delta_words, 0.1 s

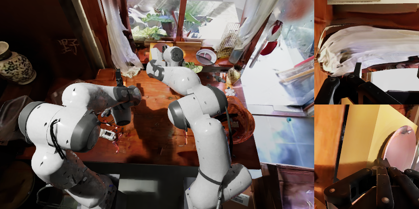R 48 975 899, -15 74 66, -16 -67 72, 2. L -220 926 706, -17 14 98, -1 -99 14, 89. Camera 1156, 0 88 48, 100 0 0

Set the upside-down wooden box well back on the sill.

R right 1 down 2 away 3 tipaway 0 open 13 L right 0 tipaway 0
